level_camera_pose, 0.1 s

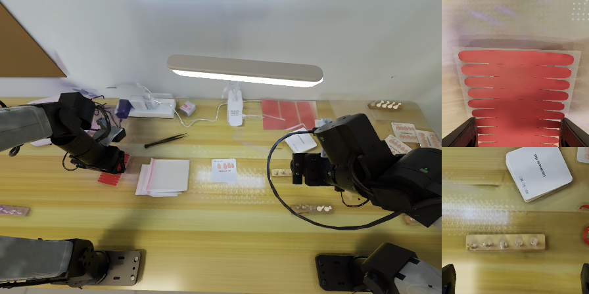R 220 447 186, -1 87 49, 100 0 2, 93. L -324 532 216, 1 100 1, 98 0 -20, 60. Camera 558, -1 88 47, 100 1 0
R555612297499587549600500502093 L419633304501600501598500480060

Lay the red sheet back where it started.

R555612296499587549600500502093 L419636303501600499598499479056
